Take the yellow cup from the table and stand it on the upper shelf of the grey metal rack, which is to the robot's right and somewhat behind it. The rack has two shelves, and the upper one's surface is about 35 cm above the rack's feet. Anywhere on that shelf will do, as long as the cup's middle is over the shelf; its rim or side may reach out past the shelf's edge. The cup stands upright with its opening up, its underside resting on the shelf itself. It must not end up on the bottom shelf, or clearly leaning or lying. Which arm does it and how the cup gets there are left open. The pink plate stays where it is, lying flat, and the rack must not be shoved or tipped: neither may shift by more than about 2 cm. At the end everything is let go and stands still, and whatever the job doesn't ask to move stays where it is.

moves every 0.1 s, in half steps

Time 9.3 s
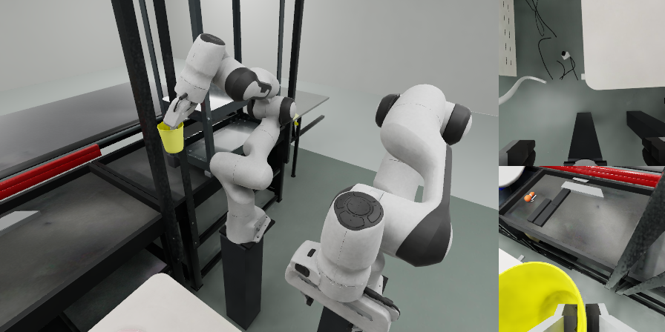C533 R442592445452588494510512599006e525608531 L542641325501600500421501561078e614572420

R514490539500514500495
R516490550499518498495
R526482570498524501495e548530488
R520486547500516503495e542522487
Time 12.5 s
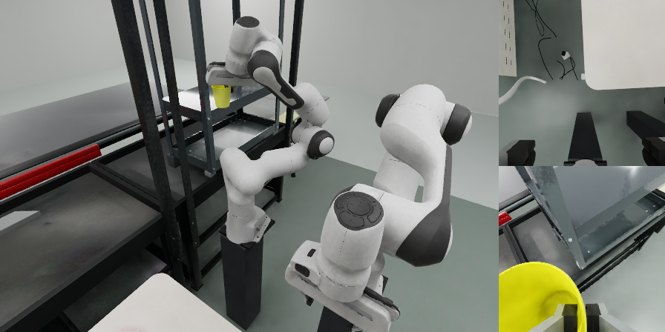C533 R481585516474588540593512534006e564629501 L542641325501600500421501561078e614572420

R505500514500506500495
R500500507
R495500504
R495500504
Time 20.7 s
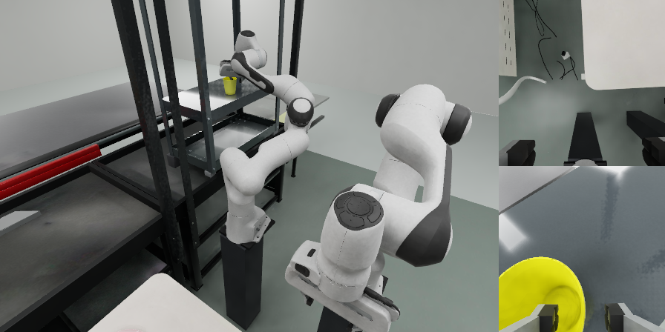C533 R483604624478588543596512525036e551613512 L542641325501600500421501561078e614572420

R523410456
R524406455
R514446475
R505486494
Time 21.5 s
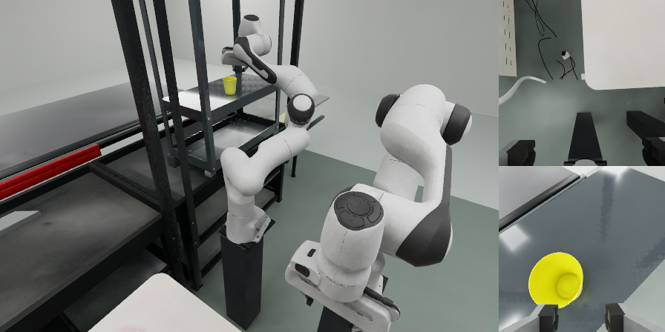C533 R487590617478588542596512525036e551607509 L542641325501600500421501561078e614572420

hold
hold
hold
hold
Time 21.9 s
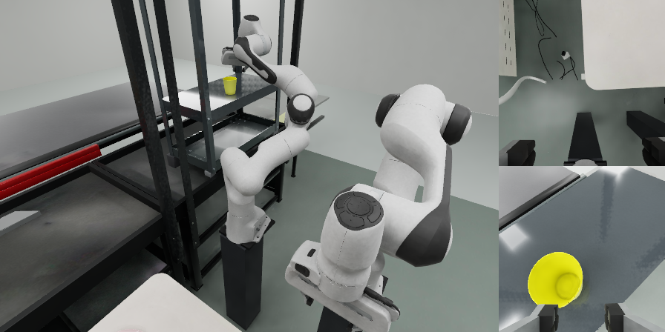C533 R487590618478588542596512525036e551607509 L542641325501600500421501561078e614572420

hold
hold
hold
hold
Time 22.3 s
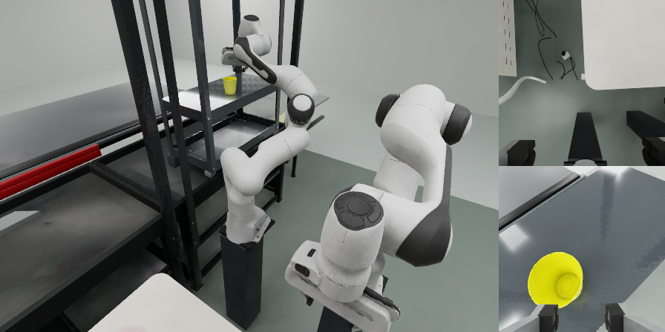C533 R486590618478588542596512525036e551607509 L542641325501600500421501561078e614572420

hold
hold
hold
hold
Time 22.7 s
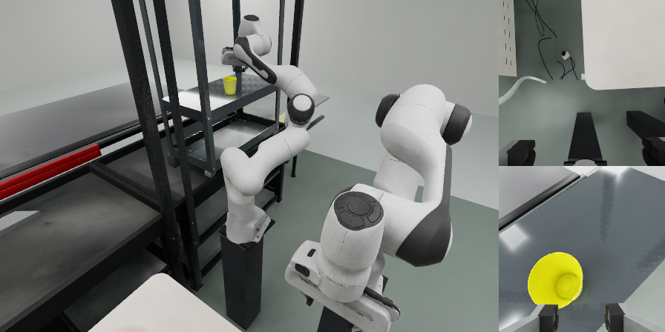C533 R486590618478588542596512525036e551607509 L542641325501600500421501561078e614572420

done
